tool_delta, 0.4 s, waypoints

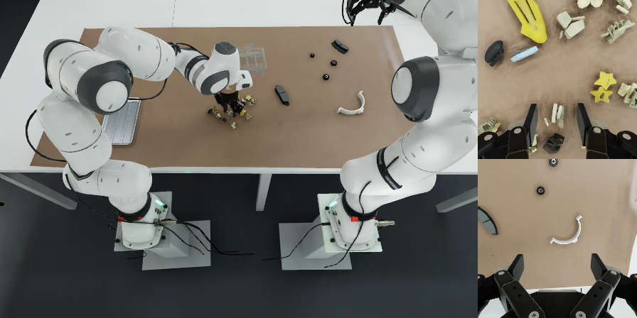R 418 650 819, 6 100 -6, 100 -6 -4, 87. L -54 972 693, 0 100 -1, 85 0 -53, 45. Camera 987, -2 90 43, 100 2 0

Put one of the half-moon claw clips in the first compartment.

R500500500500500500501 L499497501500502500501
